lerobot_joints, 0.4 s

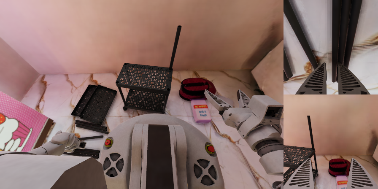R joints -127 3 9 -164 4 -17 6, 339 -263 539, 94 -1 -35, 0 -100 2, 119. L joints 66 53 33 -67 46 16 -36, 166 613 34, 2 38 -92, -100 5 0, 35. Base. Head 5 55. Camera 39 32 950, 56 9 -82, 7 -100 -6
{"right_j1.pos": -127.3, "right_j2.pos": 3.4, "right_j3.pos": 8.7, "right_j4.pos": -163.9, "right_j5.pos": 4.5, "right_j6.pos": -17.0, "right_j7.pos": 6.0, "right_grip.pos": 99, "left_j1.pos": 66.1, "left_j2.pos": 53.0, "left_j3.pos": 32.6, "left_j4.pos": -67.3, "left_j5.pos": 46.1, "left_j6.pos": 16.1, "left_j7.pos": -36.1, "left_grip.pos": 29, "forward.pos": 0.0, "left.pos": 0.0, "turn_left.pos": 0.0, "pan.pos": 5.5, "tilt.pos": 55.4}

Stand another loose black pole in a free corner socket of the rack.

{"right_j1.pos": -127.3, "right_j2.pos": 3.4, "right_j3.pos": 8.7, "right_j4.pos": -163.9, "right_j5.pos": 4.5, "right_j6.pos": -17.0, "right_j7.pos": 6.0, "right_grip.pos": 99, "left_j1.pos": 65.9, "left_j2.pos": 51.8, "left_j3.pos": 33.2, "left_j4.pos": -67.6, "left_j5.pos": 46.9, "left_j6.pos": 17.3, "left_j7.pos": -36.4, "left_grip.pos": 30, "forward.pos": 0.0, "left.pos": 0.0, "turn_left.pos": 0.0, "pan.pos": 5.5, "tilt.pos": 55.3}
